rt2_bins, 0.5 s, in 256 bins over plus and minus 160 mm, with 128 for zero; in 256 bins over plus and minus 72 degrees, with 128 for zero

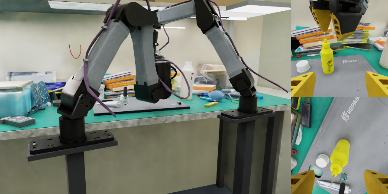R 396 -91 140, 17 6 -98, -90 -39 -18, 60. L 270 -69 107, 95 -32 2, -32 -95 0, 61. Camera -582 382 238, 89 -42 -19, -43 -90 -1

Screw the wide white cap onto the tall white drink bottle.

0 121 155 108 105 124 157 86 128 128 128 128 128 128 91
